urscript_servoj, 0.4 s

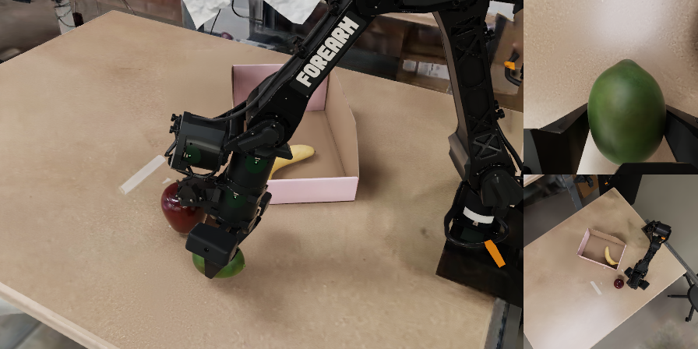R joints 31 113 57 -16 -10 23, 306 220 37, 15 30 -94, 18 -95 -27, 57. Camera 9 638 607, 38 -68 -63, -87 -49 2
servoj([0.5431, 1.9671, 0.9867, -0.2880, -0.1789, 0.4087])
rq_move(74)

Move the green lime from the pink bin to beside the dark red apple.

servoj([0.5556, 1.9954, 0.9854, -0.2563, -0.1727, 0.4297])
rq_move(116)
